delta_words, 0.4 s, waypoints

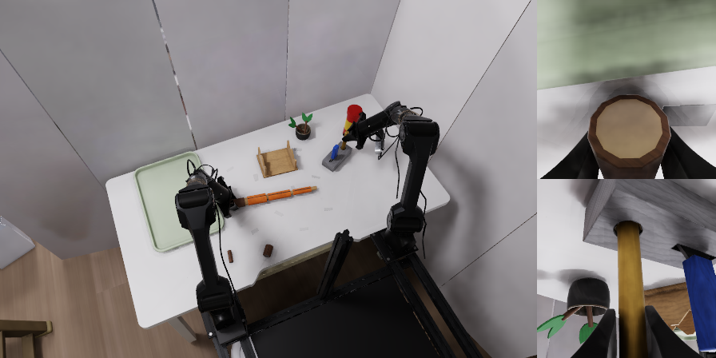R 293 1191 930, -63 77 13, -20 0 -98, 15. L -133 1274 689, 45 89 9, -22 1 98, 34. Camera 1292, 0 85 53, 100 1 0

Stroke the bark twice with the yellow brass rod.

R up 17 away 4 tipaway 0 close 11 L right 3 near 1 cw 1 close 11
